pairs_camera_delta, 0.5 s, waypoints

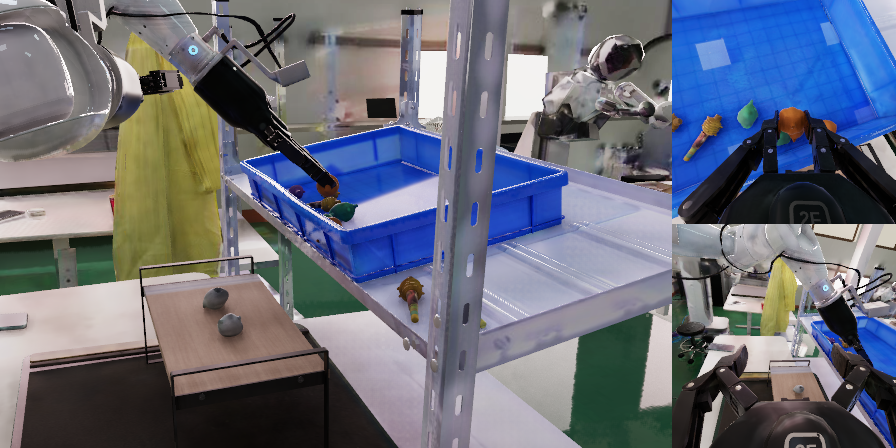R -251 -149 799, -17 -15 97, 97 -20 14, 94. L -14 -65 1055, 73 66 18, 5 21 -98, 27. Camera 620, 0 -96 -27

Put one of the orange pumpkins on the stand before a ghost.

L: position x=-86 y=+9 z=-30 rotation rx=-2.7 ry=+20.1 rz=+9.9 grip=-7
